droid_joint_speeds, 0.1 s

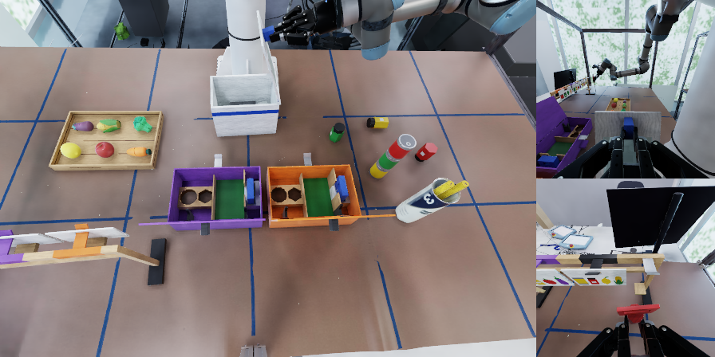R joints 79 -89 85 -33 115 36, 635 -731 233, 61 2 -79, 6 -100 2, 20. L joints -15 -95 -124 -168 -101 -7, 209 75 353, 2 -94 -34, -100 -2 0, 19. Camera 850 -8 793, -43 7 -90, 7 100 5

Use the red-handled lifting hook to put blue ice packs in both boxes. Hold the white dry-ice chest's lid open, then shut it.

[0.00, 0.01, 0.02, -0.06, 0.00, 0.01, 0.99, 0.00, 0.00, 0.00, 0.00, 0.00, 0.00, 1.00]
